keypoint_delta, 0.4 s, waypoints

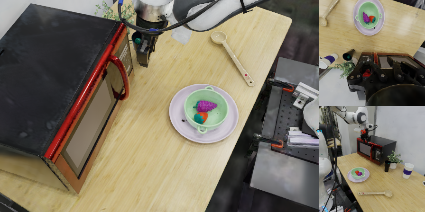R -33 651 577, -10 99 3, -30 0 -95, 55. Camera 972, 0 84 54, 100 0 0

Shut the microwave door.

done
